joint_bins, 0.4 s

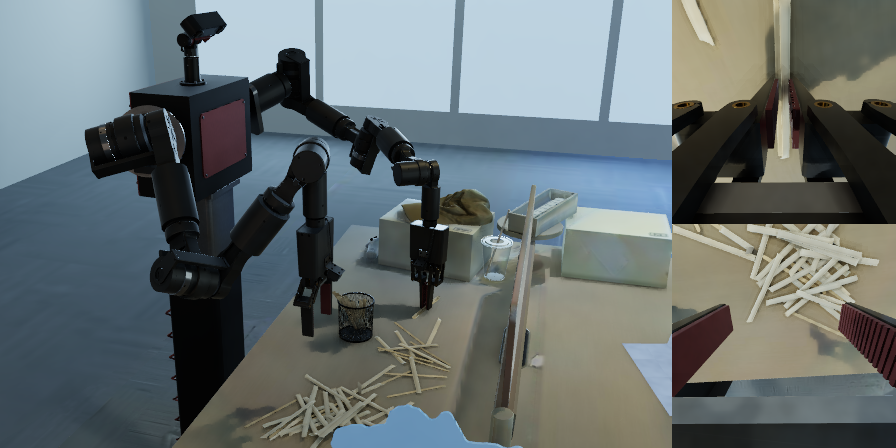R joints -69 60 127 -110 45 143 16, 446 -434 181, 0 2 -100, -1 -100 -2, 86. L joints 8 95 -24 -27 -75 79 51, 552 74 16, 1 -2 -100, -97 23 -1, 9. Camera 943 -1675 885, -32 88 -34, 94 35 0

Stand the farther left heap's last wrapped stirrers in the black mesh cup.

128 128 128 128 128 128 128 255 131 110 115 82 126 132 98 10
